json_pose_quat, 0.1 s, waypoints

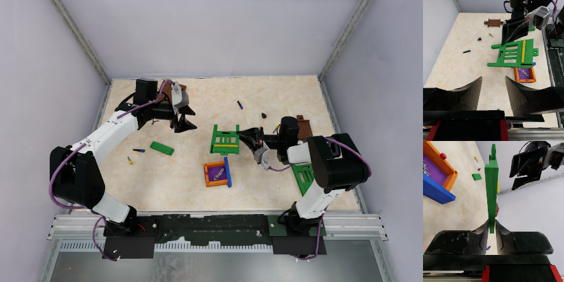R 320 -108 127, 7 100 -6, 38 3 93, 14. L 348 66 205, 14 -92 -36, -99 -14 -4, 58. Camera -108 -19 862, 48 3 -88, 0 -100 -3
{"right": {"position": [0.320, -0.108, 0.127], "rotation": [0.106, -0.166, -0.709, -0.677], "gripper": 0.014}, "left": {"position": [0.348, 0.066, 0.205], "rotation": [0.359, 0.612, -0.551, 0.439], "gripper": 0.058}}

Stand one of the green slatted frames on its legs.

{"right": {"position": [0.328, -0.119, 0.141], "rotation": [0.087, -0.246, -0.681, -0.685], "gripper": 0.000}, "left": {"position": [0.367, 0.054, 0.210], "rotation": [0.386, 0.604, -0.481, 0.504]}}
